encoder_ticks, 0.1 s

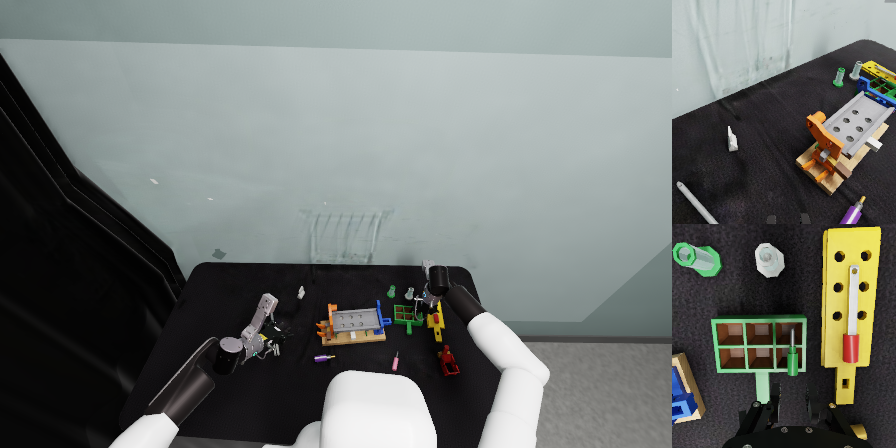R joints 79 32 -88 -56 142 58 -58, 569 -250 95, 15 -1 -99, -5 -100 1, 23. L joints 18 71 -3 -123 -65 34 -2, 432 234 178, 66 -42 -62, -54 -84 0, 23. Camera -79 65 1197, 70 2 -71, 5 -100 3
2945,2412,1049,1409,3667,2707,1390,23,2258,2852,2010,648,1309,2437,2030,23

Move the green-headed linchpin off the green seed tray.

2936,2403,1049,1428,3649,2710,1410,24,2258,2852,2010,648,1309,2437,2030,23
